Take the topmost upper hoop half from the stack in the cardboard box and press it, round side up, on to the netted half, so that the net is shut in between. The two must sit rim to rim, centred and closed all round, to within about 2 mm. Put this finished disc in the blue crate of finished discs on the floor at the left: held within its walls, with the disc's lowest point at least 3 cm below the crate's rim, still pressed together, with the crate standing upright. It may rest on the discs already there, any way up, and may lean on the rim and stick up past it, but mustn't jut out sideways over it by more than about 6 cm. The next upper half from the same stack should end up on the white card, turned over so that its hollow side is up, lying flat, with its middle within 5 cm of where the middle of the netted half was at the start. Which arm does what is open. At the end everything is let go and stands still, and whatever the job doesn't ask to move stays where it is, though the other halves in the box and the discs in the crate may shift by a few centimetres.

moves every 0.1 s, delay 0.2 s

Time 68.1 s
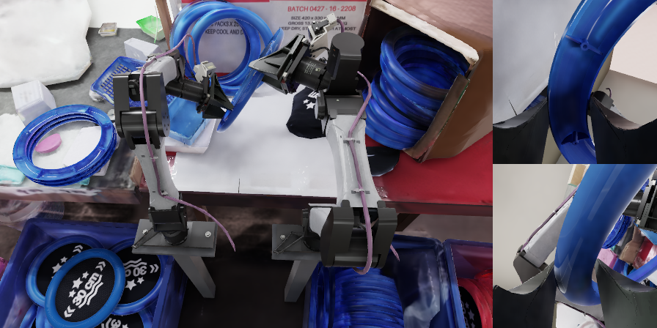C557 R500617392419502559526591533068 L482676407588547505547412495039

R526499477497499502500 L501494501500500495490
R523499475497498501500 L501494501500500495490
R520500488498503499500 L501495502500500496490
R519497501500508498500 L500496502500499497490
R520492508502512495500 L495501498500495505490
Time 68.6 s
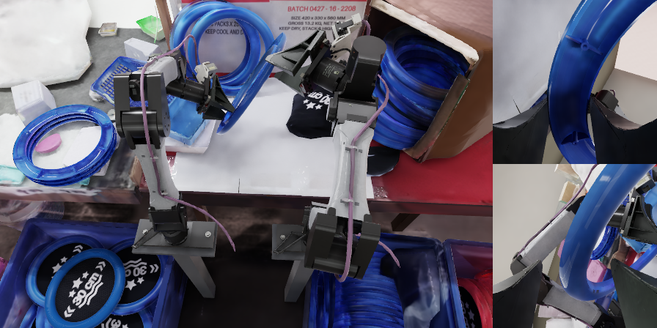C557 R512616391427502568532590531072 L483675407589546505546411494039

R524491514503517494500 L491505493501492513490
R529493518503520493500 L488507488501489519490
R533495519501522493500 L485509487500487523490
R535497518500522493500 L484513487499486525490
R536496516501522493500 L484518488498485526490
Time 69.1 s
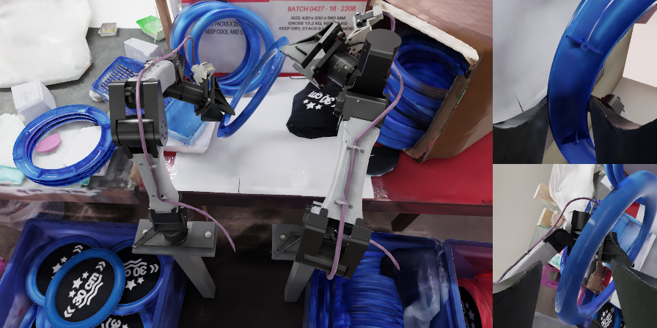C557 R522612397445504583549582528072 L481675403583555514556417493039

R538497513500522492500 L485520488499485527490
R539498510499522492500 L484520488499484527490
R539497509499522492500 L484521489500484527490
R539497507499522492500 L484523490501483528490
R527500504498515496500 L484526490501483528490
